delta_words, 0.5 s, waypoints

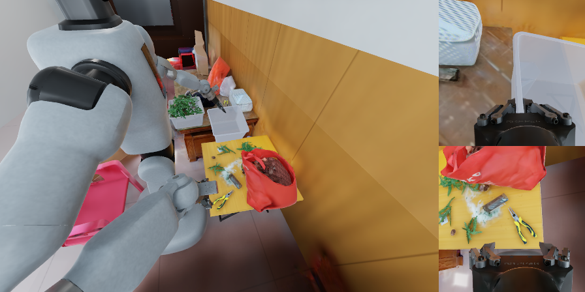R -37 656 298, 25 89 38, 14 35 -93, 79. L 53 763 1119, 59 80 3, 21 -12 -97, 14. Camera 880, 0 74 68, 100 0 0

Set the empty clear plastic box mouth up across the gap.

R right 0 tipaway 0 open 1 L left 1 away 3 tipaway 0 open 21
